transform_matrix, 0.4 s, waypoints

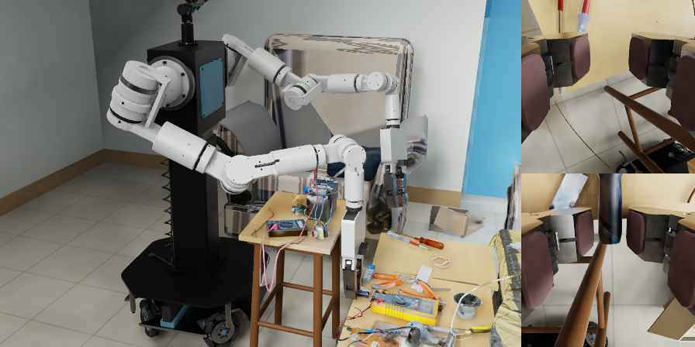R 632 -276 13, 4 2 -100, -14 -99 -2, 40. L 732 144 140, 14 -33 -93, -38 -89 26, 45. Base. Camera 763 -1814 956, -25 90 -34, 96 27 0
right matrix: 0.990 -0.135 0.045 0.632 -0.136 -0.990 0.019 -0.276 0.042 -0.024 -0.999 0.013; gripper: 0.040
left matrix: 0.916 -0.376 0.137 0.732 -0.315 -0.888 -0.334 0.144 0.247 0.263 -0.933 0.140; gripper: 0.045
base: 0.000 0.000 0.000

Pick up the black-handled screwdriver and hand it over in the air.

right matrix: 0.990 -0.135 0.046 0.632 -0.136 -0.990 0.019 -0.278 0.043 -0.025 -0.999 0.010
left matrix: 0.916 -0.376 0.138 0.732 -0.314 -0.888 -0.335 0.144 0.248 0.263 -0.932 0.140
